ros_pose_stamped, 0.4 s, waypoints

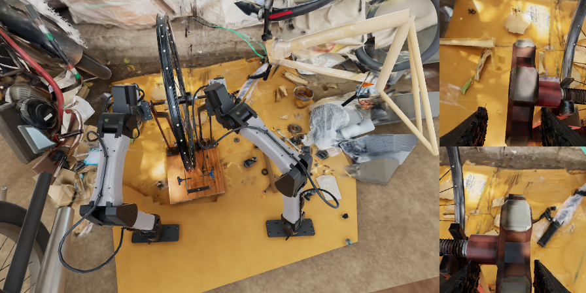R 435 0 359, 88 12 -46, 16 -99 3, 42. L 383 294 372, 78 14 -61, 20 -98 2, 42. Camera -172 -4 958, 54 0 -84, -4 -100 -2
right_pose: {position: {x: 0.4347, y: 0.0004, z: 0.3593}, orientation: {x: -0.850, y: -0.075, z: -0.520, w: 0.027}}
right_gripper: {position: 0.0422}
left_pose: {position: {x: 0.3829, y: 0.2943, z: 0.3715}, orientation: {x: -0.893, y: -0.096, z: -0.439, w: 0.034}}
left_gripper: {position: 0.0417}

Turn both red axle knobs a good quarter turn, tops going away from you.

right_pose: {position: {x: 0.4123, y: -0.0120, z: 0.4056}, orientation: {x: -0.724, y: -0.036, z: -0.686, w: 0.063}}
right_gripper: {position: 0.0429}
left_pose: {position: {x: 0.3741, y: 0.2957, z: 0.4141}, orientation: {x: -0.775, y: -0.088, z: -0.624, w: 0.046}}
left_gripper: {position: 0.0426}
